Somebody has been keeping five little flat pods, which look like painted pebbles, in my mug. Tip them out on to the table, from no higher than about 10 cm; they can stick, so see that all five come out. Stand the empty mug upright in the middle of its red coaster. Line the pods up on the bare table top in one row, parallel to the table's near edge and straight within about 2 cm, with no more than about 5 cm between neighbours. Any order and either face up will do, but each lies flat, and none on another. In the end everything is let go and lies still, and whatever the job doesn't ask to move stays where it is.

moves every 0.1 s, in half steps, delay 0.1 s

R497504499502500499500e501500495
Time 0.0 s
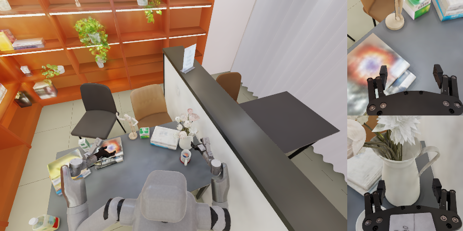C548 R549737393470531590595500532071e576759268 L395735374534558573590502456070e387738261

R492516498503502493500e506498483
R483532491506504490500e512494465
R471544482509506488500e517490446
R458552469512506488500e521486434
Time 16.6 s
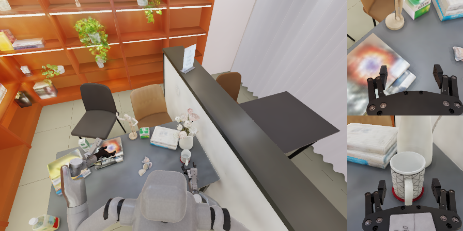C548 R534761360490515598600500510069e603738248 L395735374534558573590502456070e387737261

hold
L512498504500504500500e496496505
L542494512499518503500e481484518
L580492520497534507500e463464536
L609494519493546511500e449444551
L619502508488552514500e443426560
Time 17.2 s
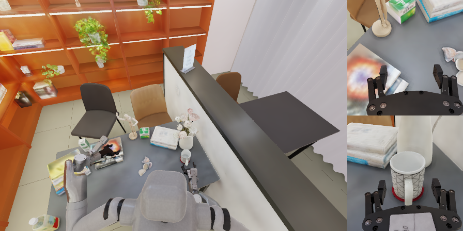C548 R534762360490515598600500510069e603738248 L403735376542560568584503446070e384734264

L613512491482554517500e444410562
L594524474477552521500e450400557
L568534462475544520500e460394550
L538536459475534520500e470396539
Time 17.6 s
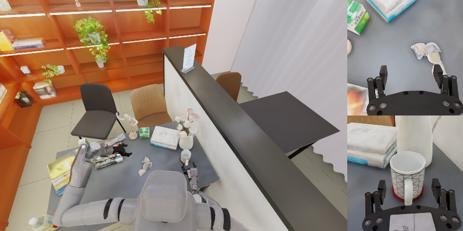C548 R534762360490515598600499510069e603738248 L427737375556571542558502418070e373718276

L513534460476524519500e480408528
L498524466481516516500e488426519
L495516480489508509500e494454510
L496506493496504505500e498480504
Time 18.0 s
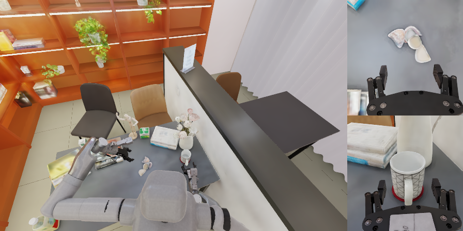C548 R534762360490515598600499510069e603738248 L432743366553583518541493409070e368699282

L497504499
hold
hold
hold
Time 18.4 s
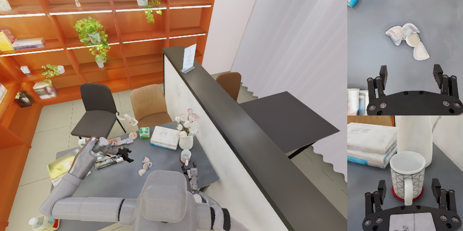C548 R534762360490515598600499510069e603738248 L432744365552584516540493409070e368697282

Le500504500
L499504503503504501500e500508500
L504510507507508500500e501512502
L508516509512514500500e501518502
L512520512514520501500e503522505
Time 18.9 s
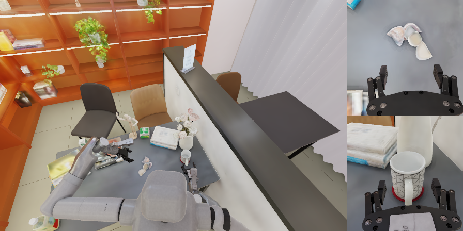C548 R534762360490515598600499510069e603738248 L432745366552584517536497407070e368699283

L517524513517524501500e505526509
L524528513520528502500e506530510
L530530512523534503500e507532516
L538532510523540503500e509532523
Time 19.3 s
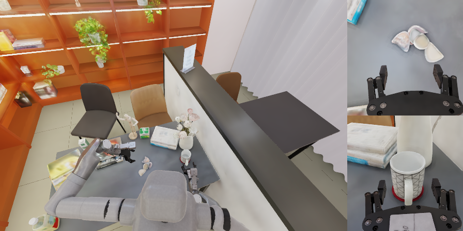C548 R534762360490515598600499510069e603738248 L435750369554582518517511402070e369704285

L548534506524546505500e510532529
L556536504525552506500e514530536
L562536498527558507500e515528540
L564538494528562511500e518524545
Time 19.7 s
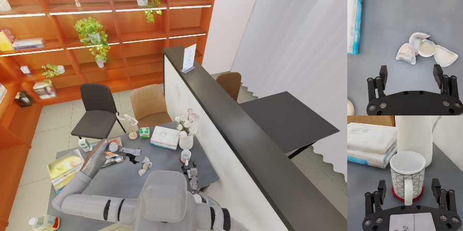C548 R534762360490515598600499510069e603738248 L444758370556582514482529406070e372709291

L563538488527566514500e519520552
L561536485527570514500e521512555
L554538482526570517500e522506557
L544540481524572521500e523500558
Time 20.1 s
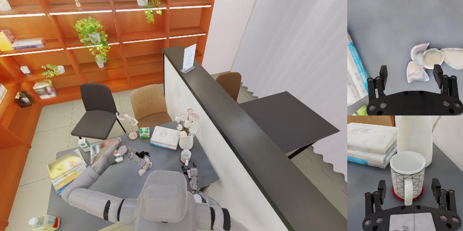C548 R534762360490515598600499510069e603738248 L456766368551586505438541433070e375713300

L534538482523572523500e524492560
L520536486523572526500e525486557
L507532489521570527500e526480555
L496530493519564528500e523476551
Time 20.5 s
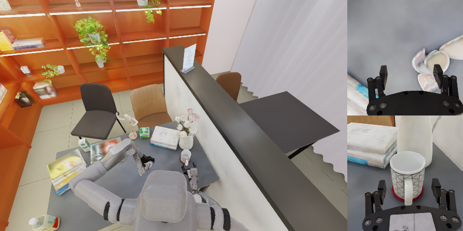C548 R534762360490515598600499510069e603738248 L461775364536593496408535481070e380711311

L485526498517560529500e522474545
L479520503513556530500e522474541
L473514509512548528500e520474537
L472510512510540524500e516474527
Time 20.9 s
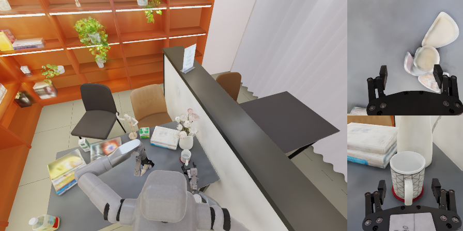C548 R534762360490515598600499510069e603738248 L458780363517598496404517520070e384707319

L476506510508532521500e512478521
L480502510506522515500e509482515
L488500507503514510500e505488509
L498500504502506503500e503496505
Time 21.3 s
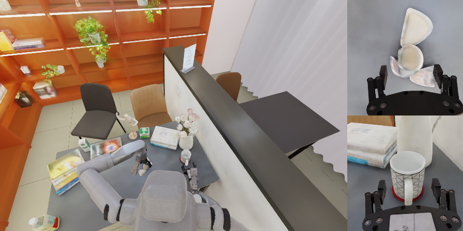C548 R534762360490515598600499510069e603738248 L452781365502600499409502542070e386703323

hold
hold
hold
hold
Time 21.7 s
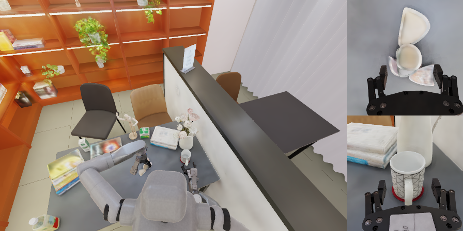C548 R534762360490515598600499510069e603738248 L452781365500600500411500545070e386702324

L499506498500500500486
L501512497500500500486
L500514496500500500490
L501512497e502478508
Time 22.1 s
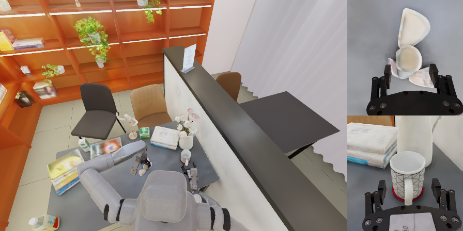C548 R534762360490515598600499510069e603738248 L452783365500600500411500545057e386702324

L501512497e504470511
L495506503
L498506501
L501506502
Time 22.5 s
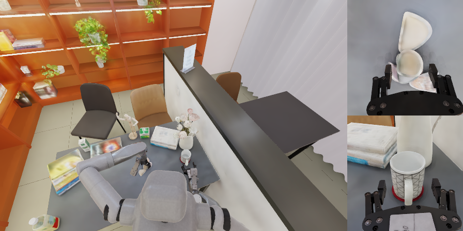C548 R534762360490515598600499510069e603738248 L452785365500600500411500545056e387699325

L501508502e506478510
L500510500e507474512
L496506505
L498508504
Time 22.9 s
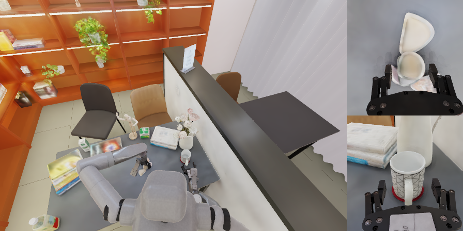C548 R534762360490515598600499510069e603738248 L452786365500600500411500545056e387697326

L501508502
L500510500e507490508
L500510500e507486508
L498508504
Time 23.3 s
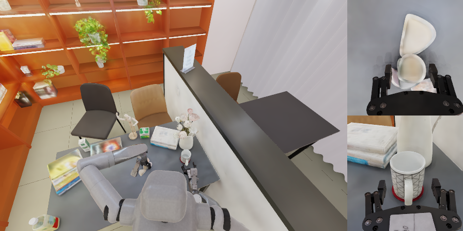C548 R534762360490515598600499510069e603738248 L452788365501600500411501545056e388696326

L499504503
hold
hold
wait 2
L500500500500500500460
